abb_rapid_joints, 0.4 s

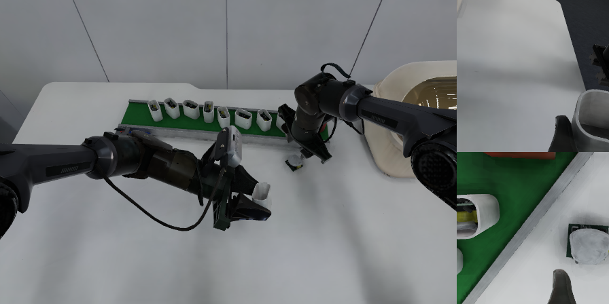R joints 26 122 -91 -14 55 91, 422 -146 87, 18 -6 -98, -84 -53 -13, 48. L joints -28 103 -51 -84 62 112, 214 -26 205, -18 -90 -40, -94 4 33, 48. Camera -13 33 677, 58 0 -82, -1 -100 0
T_ROB_R: MoveAbsJ [25.7,122.4,-91.0,-13.6,54.8,91.4], vmax, fine, tool0;
T_ROB_R: g_MoveTo 48.4;
T_ROB_L: MoveAbsJ [-27.9,102.5,-51.3,-84.3,61.9,112.0], vmax, fine, tool0;
T_ROB_L: g_MoveTo 47.6;

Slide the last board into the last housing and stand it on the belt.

T_ROB_R: MoveAbsJ [24.5,125.9,-93.8,-13.0,57.5,93.4], vmax, fine, tool0;
T_ROB_R: g_MoveTo 49.9;
T_ROB_L: MoveAbsJ [-28.0,102.8,-51.4,-84.9,63.0,112.5], vmax, fine, tool0;
T_ROB_L: g_MoveTo 3.1;
